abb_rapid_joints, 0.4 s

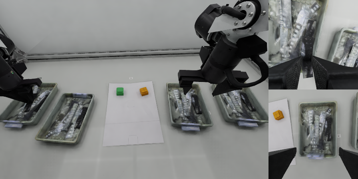R joints 15 90 70 -61 4 22, 302 -225 148, 17 -2 -99, -11 -99 0, 87. L joints 12 111 83 -61 0 6, 349 375 84, 0 0 -100, 11 -99 0, 21. Camera 35 -21 456, 69 0 -73, -3 -100 -3
T_ROB_R: MoveAbsJ [14.8,89.6,70.1,-60.8,3.7,21.6], vmax, fine, tool0;
T_ROB_R: g_MoveTo 87.5;
T_ROB_L: MoveAbsJ [12.5,111.1,82.7,-61.4,-0.2,6.3], vmax, fine, tool0;
T_ROB_L: g_MoveTo 20.9;

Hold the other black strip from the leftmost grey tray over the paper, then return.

T_ROB_R: g_MoveTo 87.6;
T_ROB_L: MoveAbsJ [2.0,108.3,82.8,-64.0,-0.2,-1.3], vmax, fine, tool0;
T_ROB_L: g_MoveTo 10.5;
